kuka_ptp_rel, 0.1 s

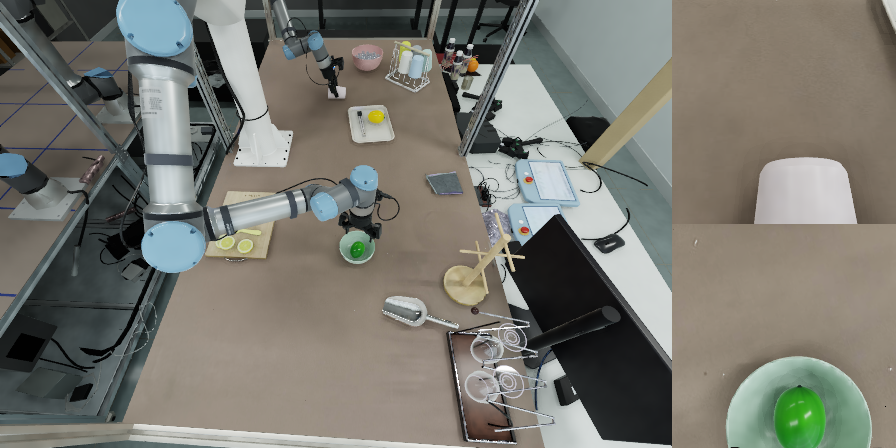R joints 64 -91 102 -78 129 -35, 480 -592 119, 0 0 -100, 93 -36 0, 88. L joints -22 -76 -112 -132 -84 -75, 346 455 31, 36 0 -93, -1 -100 0, 69. Camera 448 -1142 1009, -5 56 -83, 100 5 -3

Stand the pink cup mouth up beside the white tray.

L: PTP_REL {A1 -0.11, A2 0.35, A3 -0.73, A4 0.31, A5 -0.12, A6 0.08}
L: GRIP(28.3)
